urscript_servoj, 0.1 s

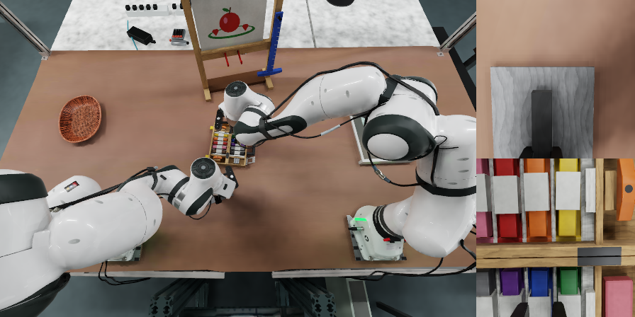R joints 41 41 16 -96 -14 135 -21, 389 27 40, 0 0 -100, 100 -10 0, 19. L joints 48 -25 -129 -148 -50 155 32, 132 128 16, 0 0 -100, -94 -35 0, 14. Camera -58 18 928, 36 1 -93, 0 -100 -1
servoj([0.7131, 0.7164, 0.2714, -1.6719, -0.2456, 2.3560, -0.3593]) # right
rq_move(199) # right
servoj([0.8320, -0.4303, -2.2506, -2.5795, -0.8661, 2.7120, 0.5523]) # left
rq_move(216) # left

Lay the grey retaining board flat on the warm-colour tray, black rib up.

servoj([0.7037, 0.6751, 0.2826, -1.6863, -0.2337, 2.3299, -0.3633]) # right
rq_move(198) # right
rq_move(254) # left
